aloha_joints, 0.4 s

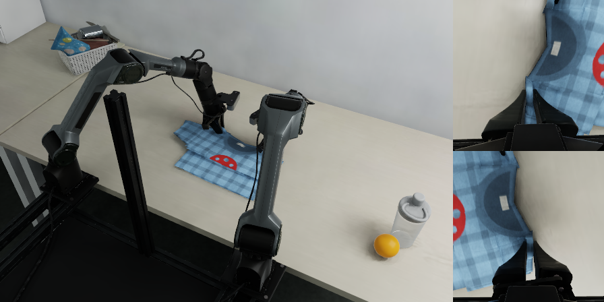R joints 6 125 -84 23 47 -76, 415 -142 19, 7 30 -95, 96 -28 -1, 12. L joints -25 135 -100 -21 53 66, 425 45 19, 4 -29 -96, -98 -20 2, 12. Camera -550 -531 955, 64 36 -67, 49 -87 0
[-0.439, 2.358, -1.746, -0.359, 0.919, 1.144, 0.12, 0.103, 2.185, -1.457, 0.395, 0.824, -1.323, 0.12]

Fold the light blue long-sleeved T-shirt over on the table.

[-0.396, 2.108, -1.471, -0.478, 0.673, 1.364, 0.00, 0.110, 1.989, -1.323, 0.485, 0.672, -1.481, 0.00]
